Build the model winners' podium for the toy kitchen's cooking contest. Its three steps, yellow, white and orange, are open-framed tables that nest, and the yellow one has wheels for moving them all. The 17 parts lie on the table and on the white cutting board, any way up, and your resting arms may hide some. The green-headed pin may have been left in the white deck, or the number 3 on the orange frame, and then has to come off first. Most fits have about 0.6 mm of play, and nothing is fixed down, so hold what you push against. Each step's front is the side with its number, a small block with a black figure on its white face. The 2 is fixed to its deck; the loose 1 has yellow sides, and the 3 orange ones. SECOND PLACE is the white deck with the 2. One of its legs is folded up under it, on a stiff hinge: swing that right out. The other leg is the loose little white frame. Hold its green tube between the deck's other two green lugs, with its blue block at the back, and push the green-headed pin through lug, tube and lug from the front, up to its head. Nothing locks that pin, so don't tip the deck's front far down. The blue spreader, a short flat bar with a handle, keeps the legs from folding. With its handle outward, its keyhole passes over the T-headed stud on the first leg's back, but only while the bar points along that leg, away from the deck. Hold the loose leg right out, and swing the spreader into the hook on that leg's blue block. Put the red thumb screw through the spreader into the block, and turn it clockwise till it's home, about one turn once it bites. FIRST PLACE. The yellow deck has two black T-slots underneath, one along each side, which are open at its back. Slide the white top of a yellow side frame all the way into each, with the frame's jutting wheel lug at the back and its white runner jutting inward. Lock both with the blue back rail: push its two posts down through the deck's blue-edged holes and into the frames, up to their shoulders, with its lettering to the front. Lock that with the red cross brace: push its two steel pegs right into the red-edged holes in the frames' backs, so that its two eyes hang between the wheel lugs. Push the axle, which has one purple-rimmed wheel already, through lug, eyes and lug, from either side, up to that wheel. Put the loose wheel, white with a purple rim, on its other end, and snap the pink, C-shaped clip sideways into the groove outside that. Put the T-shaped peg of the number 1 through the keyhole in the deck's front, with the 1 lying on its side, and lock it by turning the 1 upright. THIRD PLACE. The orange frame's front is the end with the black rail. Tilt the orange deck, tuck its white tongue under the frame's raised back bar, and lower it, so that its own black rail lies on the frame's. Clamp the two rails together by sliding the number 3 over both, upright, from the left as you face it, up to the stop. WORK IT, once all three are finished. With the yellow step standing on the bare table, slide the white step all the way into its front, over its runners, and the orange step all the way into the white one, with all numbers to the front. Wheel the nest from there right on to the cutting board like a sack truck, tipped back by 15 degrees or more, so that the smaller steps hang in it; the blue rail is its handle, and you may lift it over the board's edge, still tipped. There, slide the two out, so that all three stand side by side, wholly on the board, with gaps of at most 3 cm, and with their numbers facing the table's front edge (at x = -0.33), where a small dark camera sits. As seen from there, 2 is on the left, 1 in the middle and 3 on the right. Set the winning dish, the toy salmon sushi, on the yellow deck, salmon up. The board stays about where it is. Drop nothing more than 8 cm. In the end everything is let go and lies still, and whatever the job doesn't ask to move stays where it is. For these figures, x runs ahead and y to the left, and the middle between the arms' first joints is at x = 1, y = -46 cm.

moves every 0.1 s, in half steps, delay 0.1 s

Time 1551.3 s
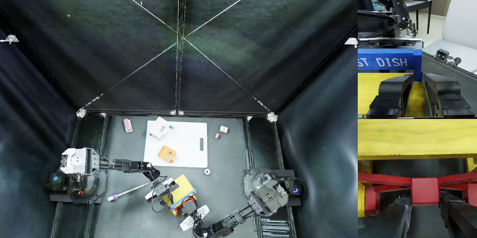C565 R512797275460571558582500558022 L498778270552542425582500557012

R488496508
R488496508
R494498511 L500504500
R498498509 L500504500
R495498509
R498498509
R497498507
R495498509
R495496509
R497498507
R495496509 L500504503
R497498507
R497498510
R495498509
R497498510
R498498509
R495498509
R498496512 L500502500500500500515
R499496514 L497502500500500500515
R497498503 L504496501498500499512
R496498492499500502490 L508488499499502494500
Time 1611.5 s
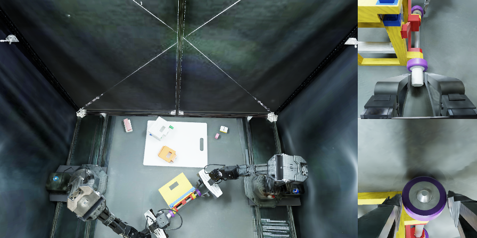C565 R532806292462588471559500420038 L494806263563565544442501582019

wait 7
R494500495
R486498491
R480496489
R480498489
R482498488
R483498486
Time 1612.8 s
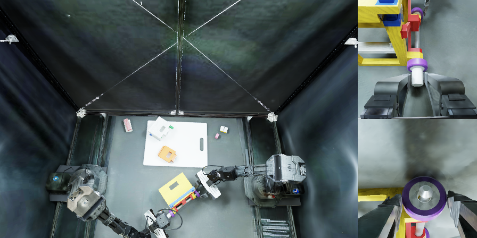C565 R530806290462588471559499420038 L494806263563565544442501582019

R479498485
R475498483
R480496489 L502498504
R482496491 L502498504
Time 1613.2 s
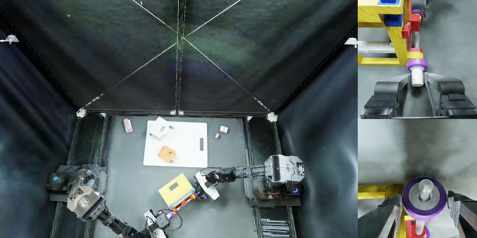C565 R528806289462588471560499420038 L494806263563565543442501582019

R485498493 L501500506
R488496493 L501500506
R491498495
R495500496 L502500504
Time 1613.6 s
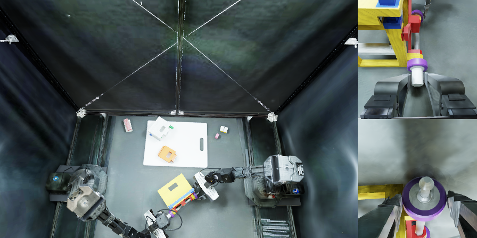C565 R527806288462588471559499420038 L494806263563565543442501582019

R495498496
R495498496 L502500504
R494498498 L502500504
R494498498 L502498504
R494498495 L502498504
R494498498 L502498504
R494498495
R494498498
R494498498 L502498504
R493498497
R494498498
R494498498
R494498498
R493498497 L502498504
R494498498
R495498496
R491496495500500503514
R488494496500502503513
R500500500500500500511
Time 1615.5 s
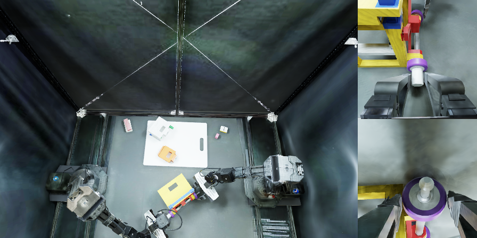C565 R527806288463588471559499420043 L494806263563565543443501582019

R510504503501500498500
R509500502
R505492504
R503484505 L497500497
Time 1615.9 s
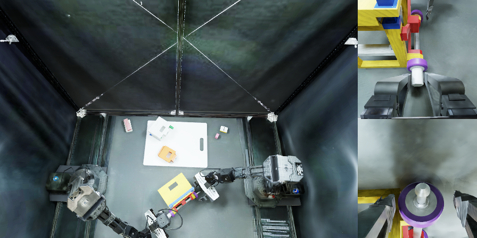C565 R528807288464589471560498420049 L495806263563564544443501582019

R507476508 L497500495
R509460518499504504500 L495500493
R516452528499506502500 L495500493
R509444559500516500500 L495500493
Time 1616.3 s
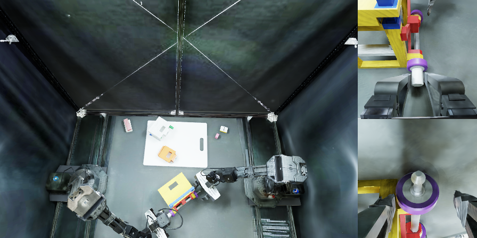C565 R529803289463588471560498420049 L495806264563564544442501582019

R500438585502526501500 L497500495
R498442620503540497500 L495500493
R501446642504548495500 L495500493
R515454656503554493500 L497500495
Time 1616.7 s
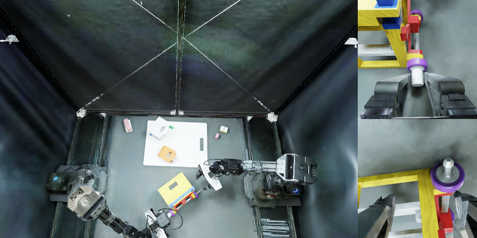C565 R531795304462589477545496411049 L495806264563564544442501582019

R525454659505556491500 L495500493
R539470658504556488500 L495500493
R549484656506556487500 L497500495
R561500650504558488500 L495500493
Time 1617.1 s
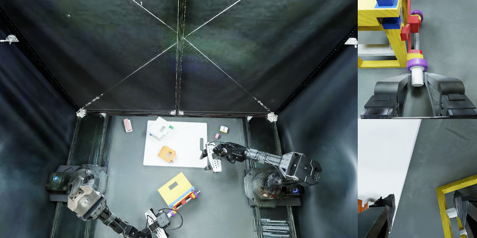C565 R538790330463593491512495401049 L495806264563564544442501582019

R568510648506558489500 L498500496
R580518642506558489500 L498500496
R586520639505558491500 L498500496
R588520623505554491500 L497500495
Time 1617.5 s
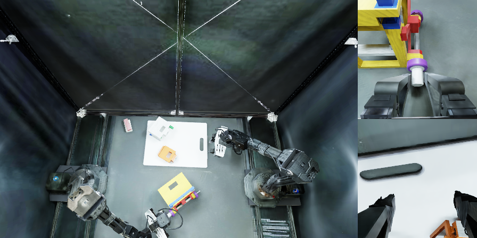C565 R551793353470595504477497403049 L495806264563564544442501582019

R590518611503550493500 L498500496
R568510581502536494500 L497500497
R551504562503526497500 L498500496
R525498536504514498500 L497502495
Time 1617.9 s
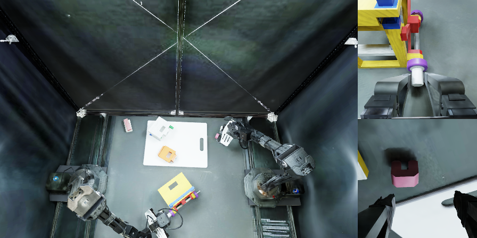C565 R565797368477597511454499411049 L495806264563564544442501582019

R509494520504508501500 L497500495
R501492511503504503500 L497500495
R499494504 L498500496
R502494504 L498500496
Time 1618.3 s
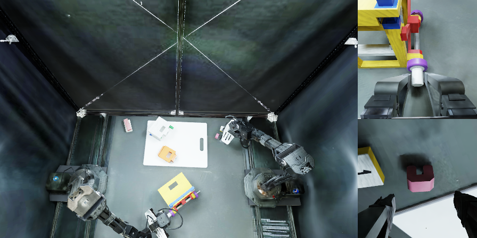C565 R567798371479597512450500414049 L495806264563564544442501582019

R502494504 L497500495
R503496503 L498500493
R503496503 L497500495
R502494504 L498500496
R503494503 L497500495
R503496503 L498500496
R503496503 L498500496
R503496503 L498500496
R503494503 L497500495
R503494503 L497500495
R504496501 L498500496
R503496503 L498500496
R503494503 L498500496
R501498506500500500490 L498500496
R500502510500498500490 L498500496
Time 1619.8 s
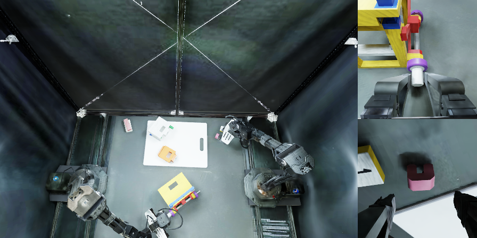C565 R567798371478597513450500414049 L495806264563564544442501582019

R502518504500496500494
R503530500498494499500
R498538499
R494542498498496499500
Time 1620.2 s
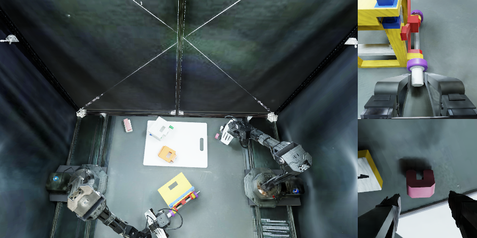C565 R567801371478597511452499412040 L495806264563564544442501582019

R490540500
R492534501
R493524499
R494516498
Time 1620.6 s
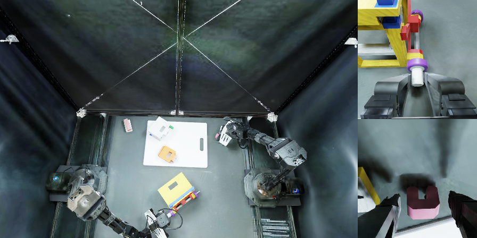C565 R566808372478597511453499412040 L495806264563564544442501582019

R495510496500500500461
R497504497500500500461
R498502496500498500474
R499502494500500500474
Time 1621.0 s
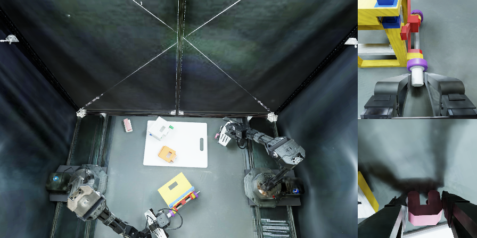C565 R565809372478597511453499412028 L495806263563565544442501582019

R500502497500500500474
R500502497
R501502496
R501502496
R499502494
R500498500
R499494504502500501490
R499494504
R498494506
R497494503
R496494505
R498494506
R498494506
R499494504
R499496504
R498494506
R498494506
R498494506
R498494506
R499494504
R498494506
R497494503
R494478511504500501490
R492462519507500503490
R486448514507498503490
R481442505506496502490
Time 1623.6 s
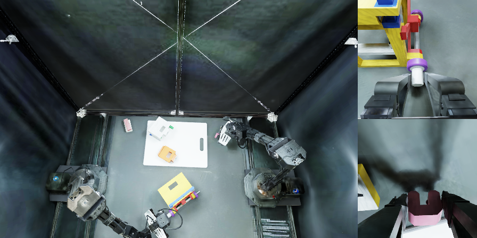C565 R565807372478597512454500411028 L495806263563565544442501582019

R467450471503486503490
R454460442500474503490
R433472415499462504490
R421484395499452504490
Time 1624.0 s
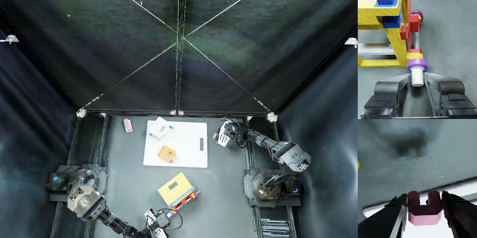C565 R561800369476597511460500408028 L495806263563565544442501582019

R416488378501446506490
R421490369501446506490
R432490365501446506490
R441492360501444506490
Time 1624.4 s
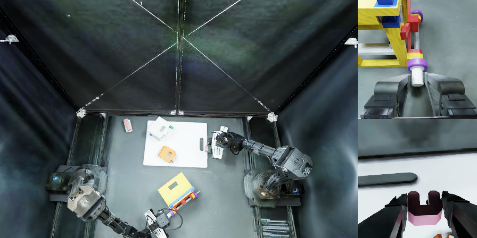C565 R545798346472596501494499400028 L495806263563565544442501582019

R454492357501444506490
R463492355499444507490
R476492352498446506490
R486492349498446506490
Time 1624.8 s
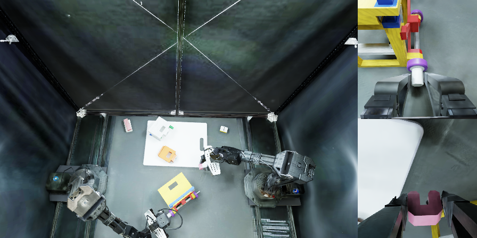C565 R536797322470595490528499404028 L495806263563565544442501582019

R494494364498450506490
R500498379498456506490
R501510416499470502490
R500520443500480500490
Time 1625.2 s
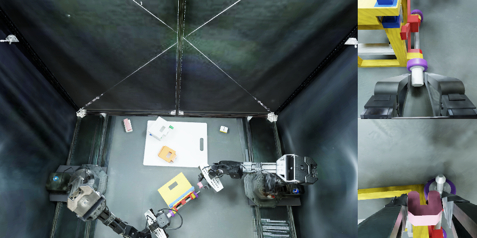C565 R535797299472594481555499416028 L495806263563565544442501582019

R497524469500490500490
R495522483
R495516493
R498514496
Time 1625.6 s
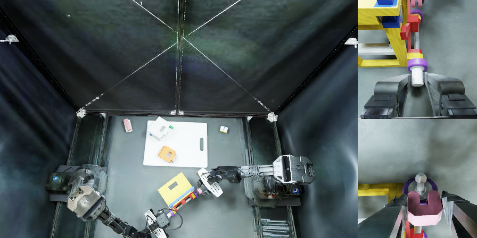C565 R534800294473594479560499420028 L495806263563565544442501582019

R501508496
R501506496
R500500497
R497498500500502500490
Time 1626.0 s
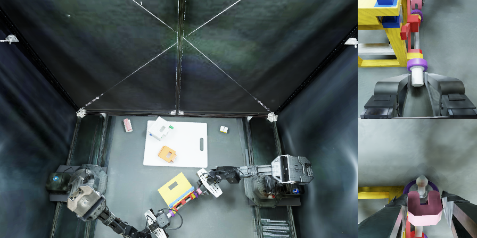C565 R533801293473594479560499420028 L495806263563565544442501582019

hold
hold
R497498500
R497498500
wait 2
R493498497
R484496495500498503490
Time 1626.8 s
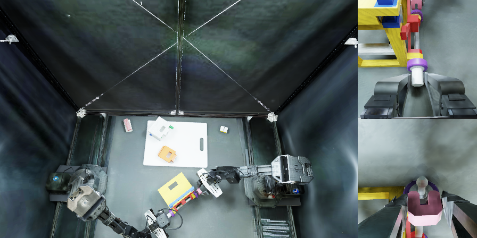C565 R533801293473594479559499420028 L495806263563565544442501582019

R481496492
R485500493
R498508493
R507512495498500499490
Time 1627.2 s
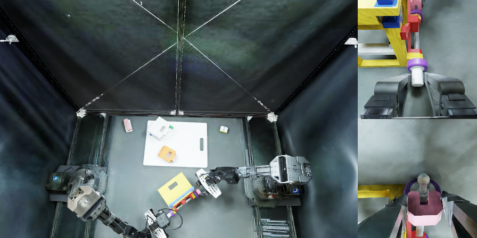C565 R532802293473594479560499420028 L495806263563565544442501582019

R508510496
R507508495
R503502500
R500500503
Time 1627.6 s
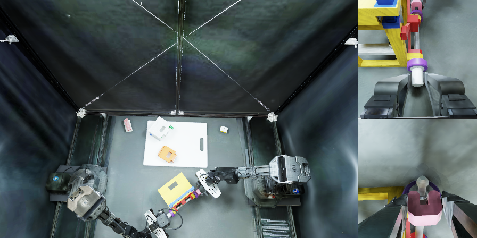C565 R532802292473594478560499420028 L495806263563565544442501582019

hold
hold
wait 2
R499502504
R502506507502502501490
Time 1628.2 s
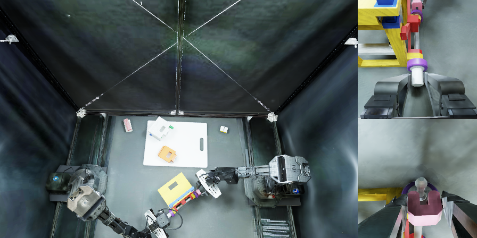C565 R532803292473594478560499420028 L495806263563565544442501582019

R499506507
R501508506
R505510504
R506512505
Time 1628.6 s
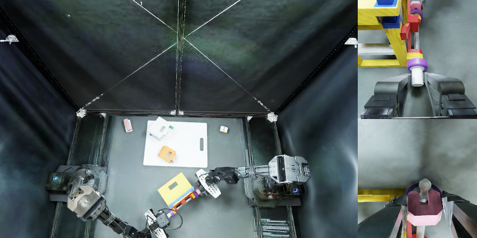C565 R532803293472594479560500420028 L495806263563565544442501582019

R507510503
R505510504
R506510502
R506510502
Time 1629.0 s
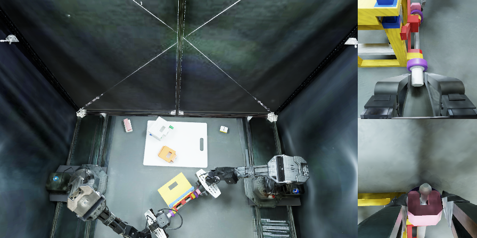C565 R532804293472594479560500420028 L495806263563565544442501582019

R505508504
R505506504
R503506503
R502502501
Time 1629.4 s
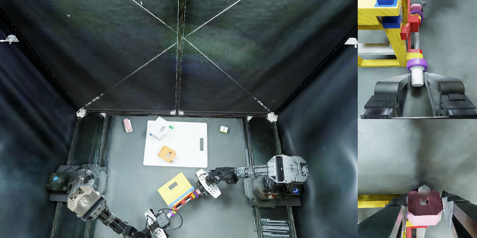C565 R532805293472594479560499420028 L495806263563565544442501582019

hold
R504502501
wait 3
R503502500
R504502501
hold
R503506503
R503510505
R504514498
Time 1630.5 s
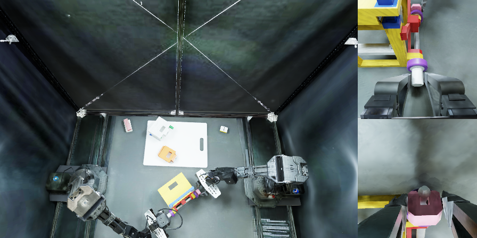C565 R532805293472594479560500420028 L495806263563565544442501582019

R504514495501498498490
R504516495
R503516497
R501514498
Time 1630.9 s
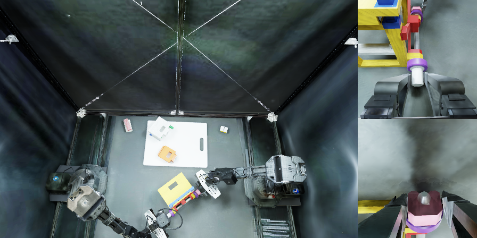C565 R532807293472594479560500420028 L495806263563565544442501582019

R501512498
R504510498
R504510498
R502508501
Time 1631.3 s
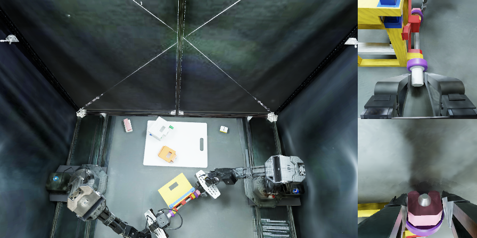C565 R532807292472594479560500420028 L495806263563565544442501582019

R502506504
R502506504
R500506503
R500506503
R500506503
R500506503
R502506504
R502506504
R500506503
R502506501
R502506504
R499506504
R502506501
R502506501
R500506503
R502506501
R502506504498502499514 L500500500500498500514
R503506505500502500513 L501500498500500500512
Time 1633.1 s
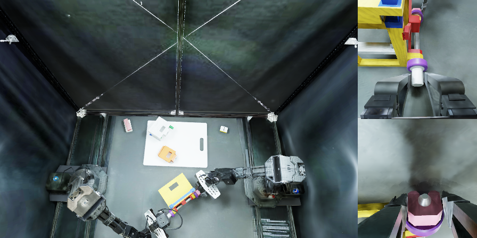C565 R532807292472594479560500420028 L495806263563565544442501582019

R496496502502500501511 L500500500500498500510
R485482496501498506500
R484482495501498506500 L494500501
R485482496 L490496500499500502500
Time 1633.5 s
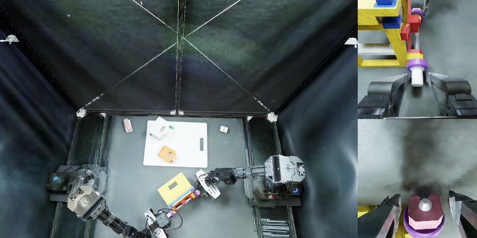C565 R532808293472594480560500420039 L494806263563564544442501581029

R492480501 L482490493
R494472508499502504500 L475486490
R500456510 L463470485
R506444512 L453454485
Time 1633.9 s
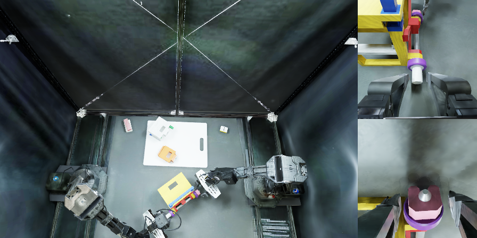C565 R532805293472594479561501420039 L493803262563565543442502581029

R515420510500500503500 L439430492500496503500
R526402506500498500500 L430412500499492504500
R540382501500496500500 L417398513497490507500
R550370499500494497500 L406396521494492511500
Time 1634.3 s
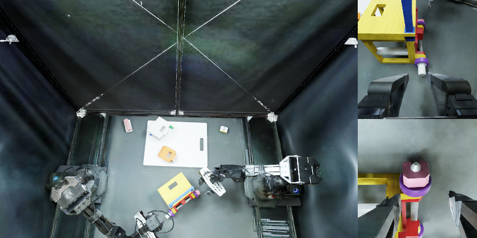C565 R537792294473594479561500421039 L483788261561566544440502580029

R539366493503494493500 L395404528490494515500
R523366488504494488500 L388410530489496517500
R485372480509492482500 L392428528491498518509
R453376472513492477500 L401444528492500519509
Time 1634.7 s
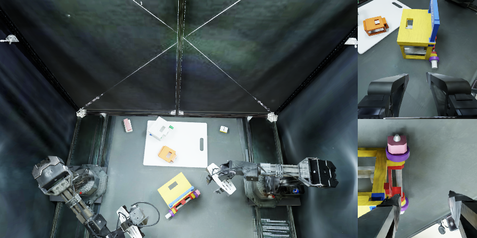C565 R543773293478595479562497422039 L468771264556571542438503578029

R427390469519496477500 L425470519495500516505
R416402468523500478500 L447486514497500513500
R401440466521502484500 L472502506501500508500
R391476469520504488500 L487510503503500505500
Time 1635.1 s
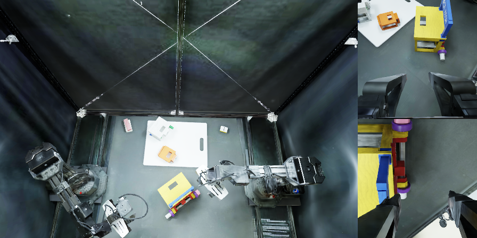C565 R533754289493599488563496422039 L455761268551578537438503578038

R391516473515504494500 L494514498503502505500
R392542474511504496500 L497514497503502505500
R417538479507502501500 L497514497505502504500
R441528483 L498516499505500504500
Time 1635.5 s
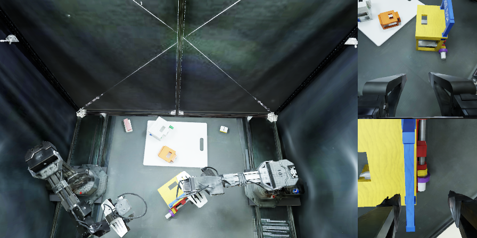C565 R513757285500600499560499420039 L453760269550579537438503578038

R467508486 L498516499505500504500
R482496491 L498514499
R495490493500500503500 L504514495
R500492497499500502500 L508512493
